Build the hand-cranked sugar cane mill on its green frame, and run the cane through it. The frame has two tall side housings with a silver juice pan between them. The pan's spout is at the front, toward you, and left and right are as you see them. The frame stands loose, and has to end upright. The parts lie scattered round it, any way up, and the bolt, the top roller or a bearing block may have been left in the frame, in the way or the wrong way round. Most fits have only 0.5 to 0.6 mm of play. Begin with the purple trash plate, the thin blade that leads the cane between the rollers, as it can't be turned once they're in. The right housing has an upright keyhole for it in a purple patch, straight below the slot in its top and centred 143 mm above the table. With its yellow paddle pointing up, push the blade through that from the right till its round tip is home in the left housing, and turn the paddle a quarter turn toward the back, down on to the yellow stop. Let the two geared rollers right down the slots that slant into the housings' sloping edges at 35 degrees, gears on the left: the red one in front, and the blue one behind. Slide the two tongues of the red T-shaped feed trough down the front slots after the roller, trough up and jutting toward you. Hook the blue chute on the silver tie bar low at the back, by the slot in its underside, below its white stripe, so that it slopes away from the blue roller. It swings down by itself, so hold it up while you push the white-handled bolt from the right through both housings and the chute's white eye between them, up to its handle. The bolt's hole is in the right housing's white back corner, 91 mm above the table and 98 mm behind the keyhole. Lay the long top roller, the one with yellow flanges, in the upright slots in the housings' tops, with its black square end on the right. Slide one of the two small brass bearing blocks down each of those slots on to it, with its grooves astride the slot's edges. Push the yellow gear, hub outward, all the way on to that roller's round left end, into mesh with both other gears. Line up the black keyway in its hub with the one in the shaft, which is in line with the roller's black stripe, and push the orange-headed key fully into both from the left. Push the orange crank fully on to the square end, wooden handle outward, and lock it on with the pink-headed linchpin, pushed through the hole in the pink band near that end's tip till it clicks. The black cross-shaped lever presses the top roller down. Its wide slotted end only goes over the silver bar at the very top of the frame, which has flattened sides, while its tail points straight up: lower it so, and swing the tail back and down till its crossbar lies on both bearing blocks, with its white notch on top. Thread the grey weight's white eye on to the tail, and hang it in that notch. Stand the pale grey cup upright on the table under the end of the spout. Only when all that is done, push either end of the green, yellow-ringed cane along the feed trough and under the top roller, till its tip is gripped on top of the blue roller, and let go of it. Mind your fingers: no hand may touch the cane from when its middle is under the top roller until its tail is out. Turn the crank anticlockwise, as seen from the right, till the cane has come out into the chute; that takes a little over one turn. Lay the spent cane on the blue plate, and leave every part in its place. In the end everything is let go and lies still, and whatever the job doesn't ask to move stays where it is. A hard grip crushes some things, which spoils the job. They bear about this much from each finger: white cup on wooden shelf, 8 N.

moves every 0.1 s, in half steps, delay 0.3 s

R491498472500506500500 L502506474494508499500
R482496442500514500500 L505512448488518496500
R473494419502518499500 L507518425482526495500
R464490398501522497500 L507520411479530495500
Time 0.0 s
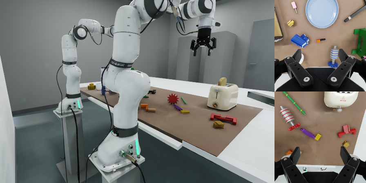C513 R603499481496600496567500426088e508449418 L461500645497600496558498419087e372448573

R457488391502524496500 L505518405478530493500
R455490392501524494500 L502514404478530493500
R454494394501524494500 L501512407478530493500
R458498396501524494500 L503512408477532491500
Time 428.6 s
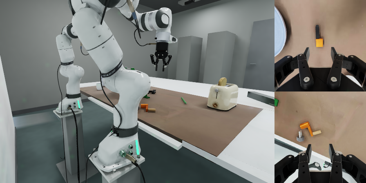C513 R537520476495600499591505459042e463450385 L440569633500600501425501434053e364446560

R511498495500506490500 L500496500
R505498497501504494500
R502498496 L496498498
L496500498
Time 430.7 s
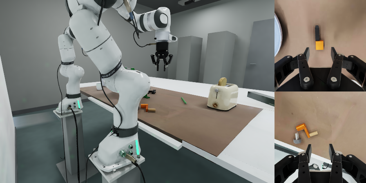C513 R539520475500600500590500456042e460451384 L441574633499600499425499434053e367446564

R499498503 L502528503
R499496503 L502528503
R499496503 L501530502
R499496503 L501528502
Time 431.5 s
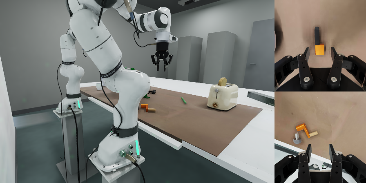C513 R539520475500600500590500456042e461451385 L441581633499600499425499434053e370447569

L499508503
L498506501
hold
hold
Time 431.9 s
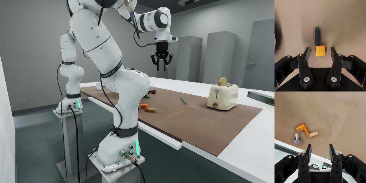C513 R539520475500600500590500456042e461451385 L441583633500600500425500434053e370447570

hold
hold
L500500500500502500460
L500500500500502500460
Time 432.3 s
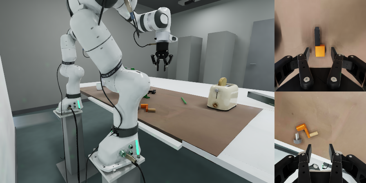C513 R539520475499600500590500456042e461451385 L441583633500600500425501434053e370447570

L500500500500502500460
L500500500500502500465
L500500500500502500478
L500500500500502500478
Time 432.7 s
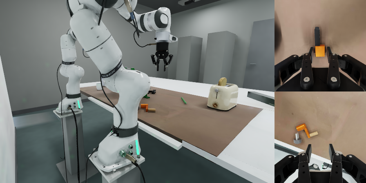C513 R539520475499600500590500456042e461451385 L441583633500600501425501434028e370447570

L500500500500500500478
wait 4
L500484500
L500466500
L500434500
L500400500
L498406497
L495426493
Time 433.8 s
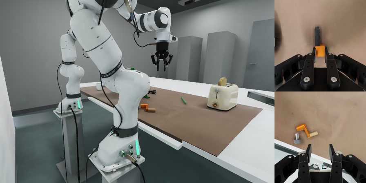C513 R539520475499600500590500457042e461451385 L441583633500600501425501434022e370447569

L493454490
L494474487
L494482485495500496490
L494484485495500496490
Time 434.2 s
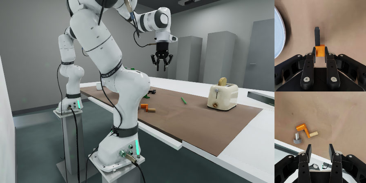C513 R539520475499600500590500457042e461451385 L442574635499600502425501434022e367446565

L495484486
L496484491
L497490492
L500496493
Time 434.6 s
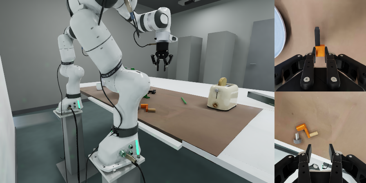C513 R539520475499600500590500457042e461451385 L441572634500600502425501434022e366446564

L500500493
L502504496
L502504499
L504502502
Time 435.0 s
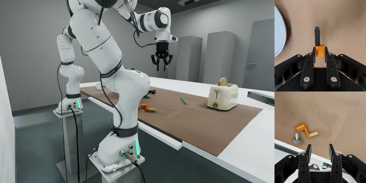C513 R539520475499600500590500457042e461451385 L441570634501600501425501434022e365446562

L504502502
L504502502
L504502502
L504502502
L504502502
L504502502
L504502502
L504502502
L502502503
L502502503
L502502503
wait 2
L495486496489500512490
L490468492478502525490
L490450485471502535490
L497440485467502540490
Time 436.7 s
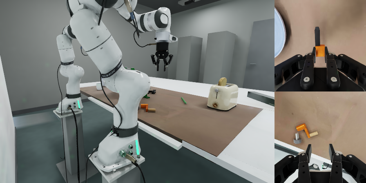C513 R539520475499600500590500457042e461451385 L441570633501600501425502434022e365446561

L503440483466502543490
L505444479468502546490
L509446474470502548490
L516446470471502549490
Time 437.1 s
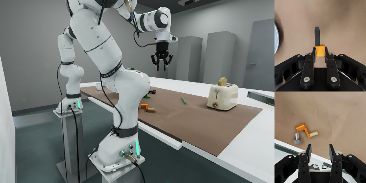C513 R539520475499600500590500457042e461451385 L439565629490599488425485436022e366446564

L519444465472502551490
L523442463472502551490
L528440459472502551490
L534440457472502551490
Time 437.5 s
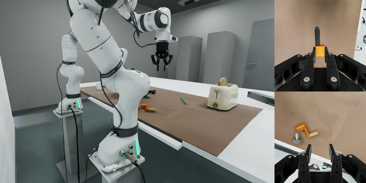C513 R539520475499600500590500457042e461451385 L441555621470590468430457444022e374449574

L541438450474502550490
L546436444474500550490
L551442443475500544490
L549450447477498537490
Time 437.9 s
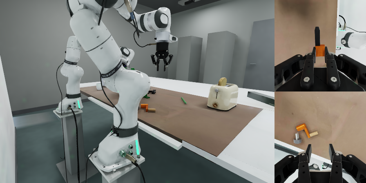C513 R539520475499600500590500457042e461451385 L445546611452575455440434455022e384454585

L544458458483498531490
L535462466486496526490
L522468480492496520490
L519474485496496515490
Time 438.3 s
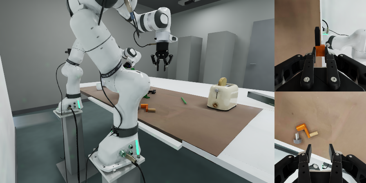C513 R539520475499600500590500457042e461451385 L451539602438558447453419466022e395462593

L515476487499496513490
L513478484501496512490
L513478484502498511490
L511480485502498511490
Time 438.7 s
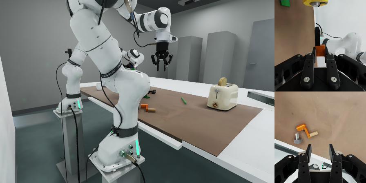C513 R539520475499600500590500457042e461451385 L456537597435551444458414471022e400468596

L510480486501498512490
L510482486501498512490
L508484490501496512490
L504484495502496511490
